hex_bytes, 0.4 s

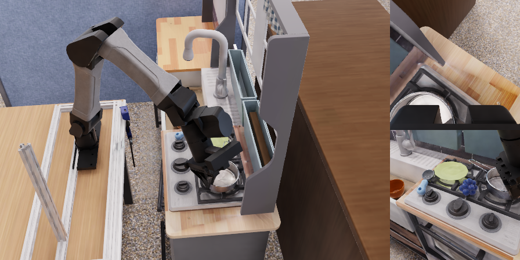R 27 859 697, 35 87 -36, -75 4 -66, 5. Camera 899, -1 69 72, 100 1 0

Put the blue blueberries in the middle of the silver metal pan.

8857D86A27F87FF80CB61
